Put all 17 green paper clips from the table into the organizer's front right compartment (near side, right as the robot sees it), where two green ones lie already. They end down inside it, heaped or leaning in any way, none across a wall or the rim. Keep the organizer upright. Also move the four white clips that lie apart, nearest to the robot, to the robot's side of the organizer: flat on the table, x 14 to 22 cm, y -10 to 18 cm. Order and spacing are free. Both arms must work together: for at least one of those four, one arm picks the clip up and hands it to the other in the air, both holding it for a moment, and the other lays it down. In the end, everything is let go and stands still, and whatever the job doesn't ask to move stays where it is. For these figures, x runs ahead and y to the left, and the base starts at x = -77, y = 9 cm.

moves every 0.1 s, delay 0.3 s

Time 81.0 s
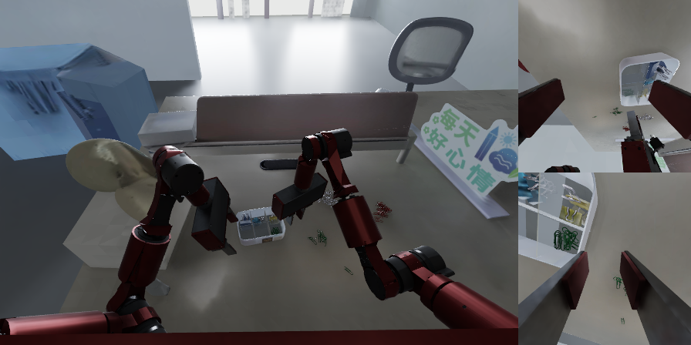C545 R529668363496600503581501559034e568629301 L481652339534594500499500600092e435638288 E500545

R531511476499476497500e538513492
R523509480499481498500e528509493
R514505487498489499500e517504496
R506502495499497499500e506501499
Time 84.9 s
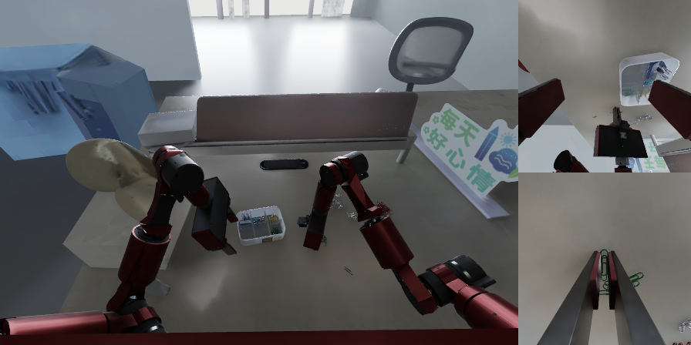C545 R541681353499600500534500594007e588638298 L481652339534594500499500600092e435638288 E500545

R500496500
R500491500
R500487500
R500491501
R500491500
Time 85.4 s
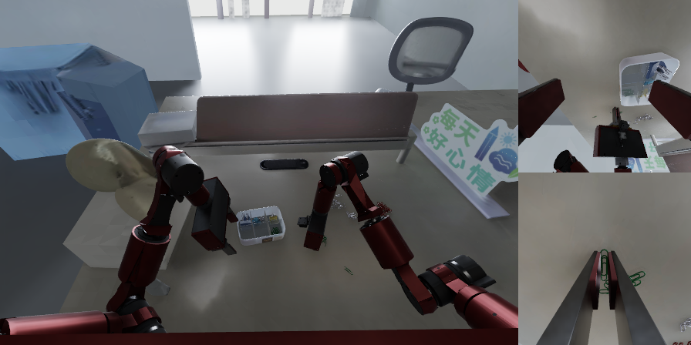C545 R542680352500600500534500594007e588638299 L481652339534594500499500600092e435638288 E500545

R500487500
R500486501
R500486500
R500485500
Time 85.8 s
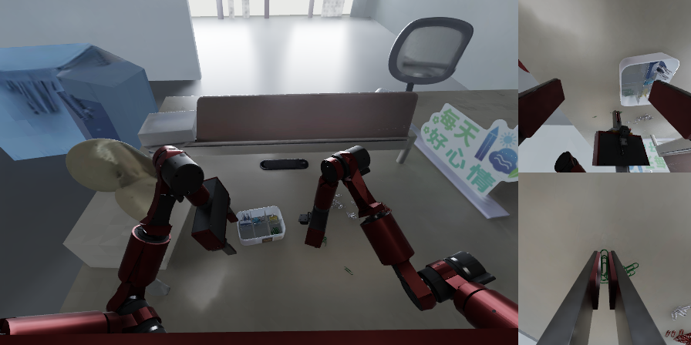C545 R542676353500600500534500594007e588637300 L481652339534594500499500600092e435638288 E500545

R500489500
R500495500
hold
hold
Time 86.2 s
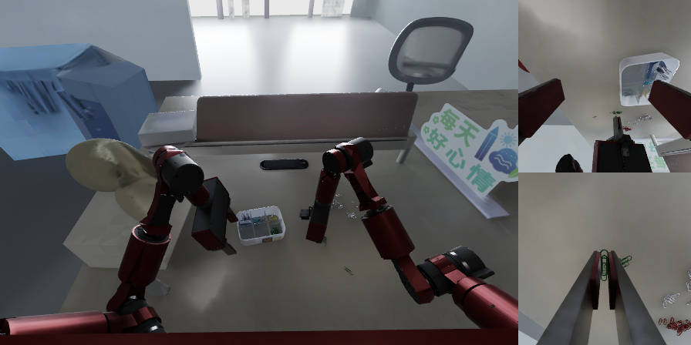C545 R542670353500600500534500594007e587635302 L481652339534594500499500600092e435638288 E500545

hold
R497499502500502500500e496498501
R488498507500510501500e487496502
R477497512501519501500e475492502
R469496513501524501500e466489502
R463496512500528501500e461486501
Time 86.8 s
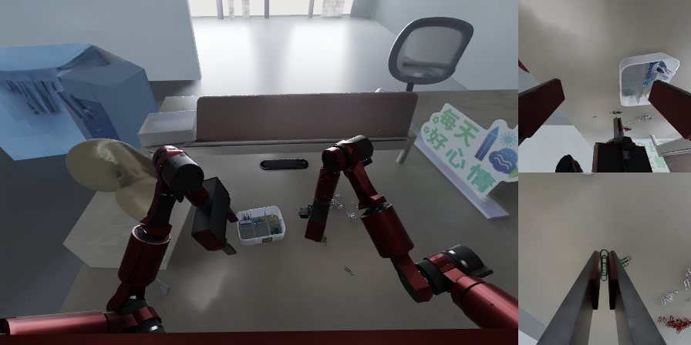C545 R540669353500600500537501593007e585634303 L481652339534594500499500600092e435638288 E500545

R461497509499529501500e459484499
R461498505499526500500e460484497
R465499501499522499500e465485496
R473499499500516499500e473488496
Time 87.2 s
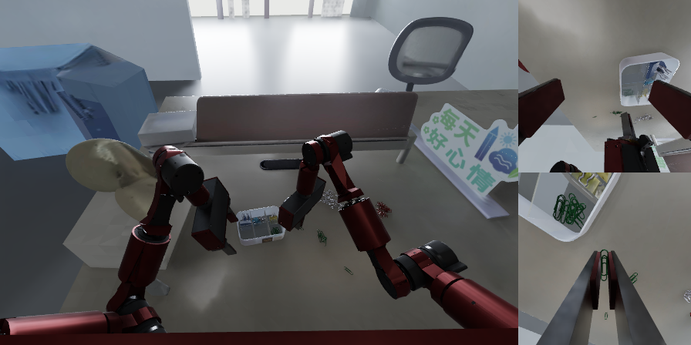C545 R527668359499600500571501570007e571629303 L481652339534594500499500600092e435638288 E500545

R484499499500509500500e484493497
R493499499500503500500e494496499
hold
hold
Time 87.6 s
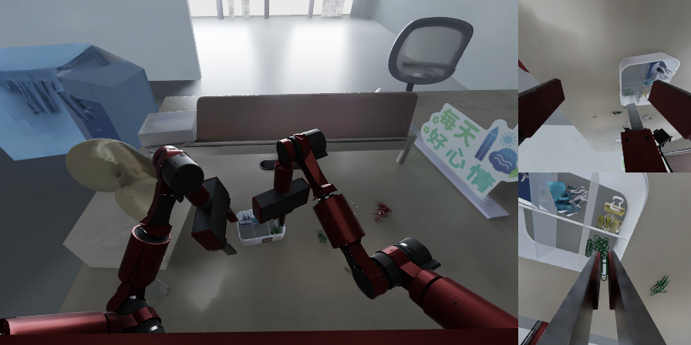C545 R514668359500600500589500546007e558624302 L481652339534594500499500600092e435638288 E500545

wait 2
R500506500
R500512501
R500509501
R500510500
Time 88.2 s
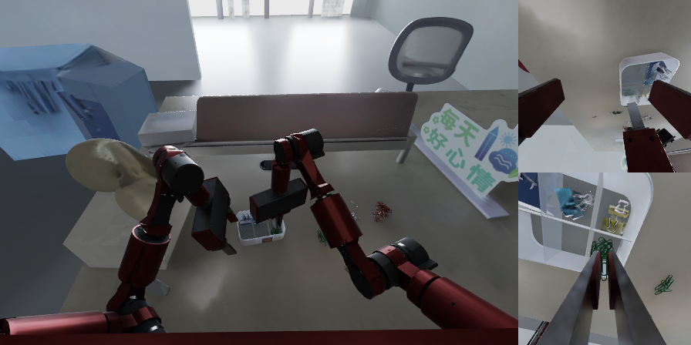C545 R513668359499600500590501544007e557624301 L481652339534594500499500600092e435638288 E500545

R499513501
R500510501
R500503500
hold
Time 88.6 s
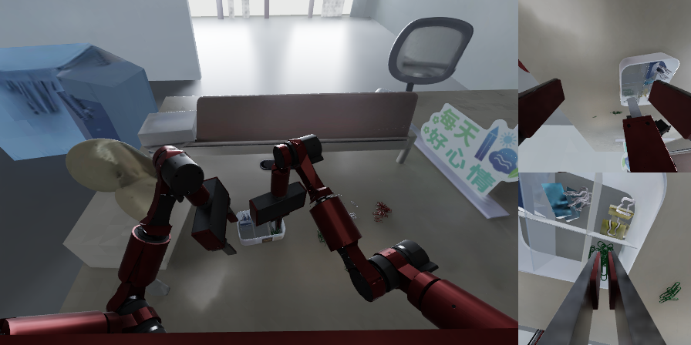C545 R512673360499600500590500544007e557625300 L481652339534594500499500600092e435638288 E500545

R500499500500501500514
R500500500500500500505
R500500500500500500494
hold
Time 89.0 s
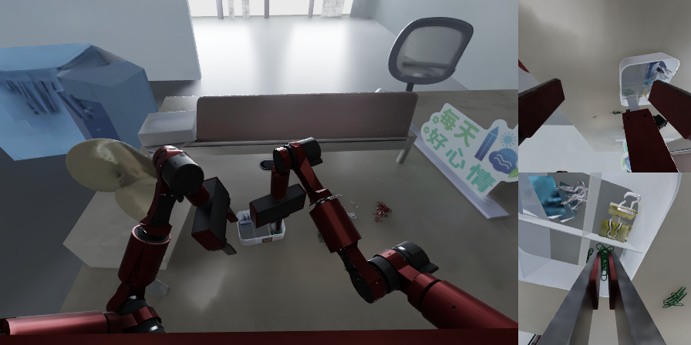C545 R512675360499600500590500544017e557625300 L481652339534594500499500600092e435638288 E500545

hold
hold
hold
R500494500
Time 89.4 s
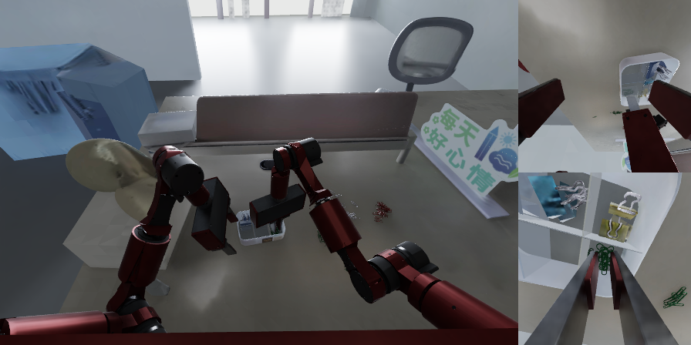C545 R512675360499600500590500544012e557625300 L481652339534594500499500600092e435638288 E500545

R500487500
R500486500
R500486501
R500491500
R500490500500500500529e493496499
R500487500500500500529e492494500
